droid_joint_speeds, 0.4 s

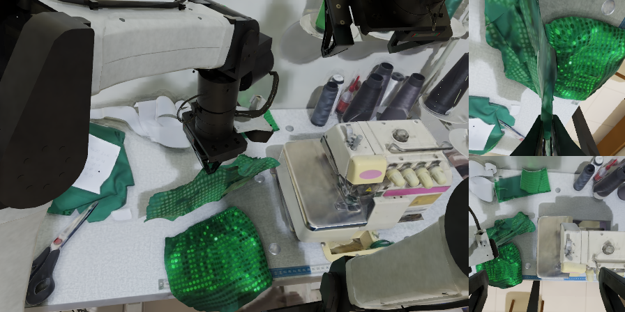R joints -12 78 99 -85 -5 -12, 276 -266 413, 45 -1 -89, 1 -100 2, 98. L joints -47 120 101 -73 0 24, 266 -67 193, -3 3 -100, -95 -32 2, 9. Camera -81 -2 640, 62 -19 -76, -19 -98 9

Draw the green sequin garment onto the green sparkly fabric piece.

[0.00, 0.00, 0.00, 0.00, 0.00, 0.00, 0.00, 0.00, -0.02, -0.02, 0.02, 0.01, 0.00, 1.00]
